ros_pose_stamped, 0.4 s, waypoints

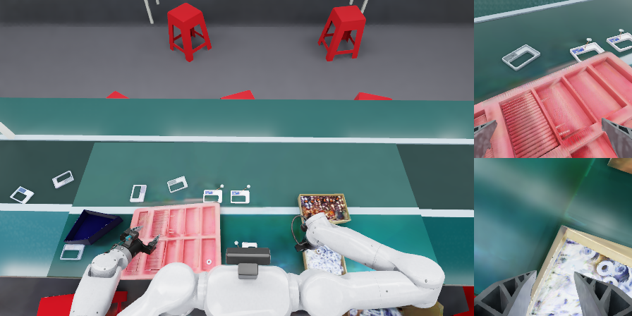R 219 -267 95, 0 -2 -100, 42 -91 2, 29. L 248 399 177, 74 -31 -60, -39 -92 -1, 83. Camera -97 19 1319, 53 2 -85, 2 -100 -1
right_pose: {position: {x: 0.2189, y: -0.2666, z: 0.0949}, orientation: {x: 0.976, y: 0.216, z: -0.004, w: 0.009}}
right_gripper: {position: 0.0291}
left_pose: {position: {x: 0.2484, y: 0.3991, z: 0.1771}, orientation: {x: 0.876, y: -0.180, z: 0.439, w: 0.086}}
left_gripper: {position: 0.0826}

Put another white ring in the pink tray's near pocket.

right_pose: {position: {x: 0.1998, y: -0.3207, z: 0.0856}, orientation: {x: 0.985, y: 0.172, z: 0.000, w: 0.001}}
right_gripper: {position: 0.0288}
